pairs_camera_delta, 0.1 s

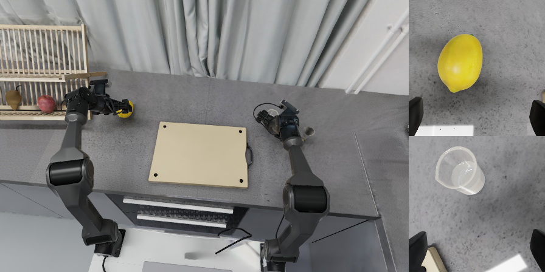R 270 -33 982, 6 3 100, 76 64 -6, 98. L -345 -107 970, 19 4 98, 98 -2 -19, 97. Camera 883, 2 -53 -85

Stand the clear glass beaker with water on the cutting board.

R: position x=+14 y=-33 z=+1 rotation rx=+8.0 ry=+2.4 rz=-3.1 grip=+1 | L: position x=-17 y=-8 z=+17 rotation rx=+0.8 ry=-1.9 rz=-8.6 grip=+2
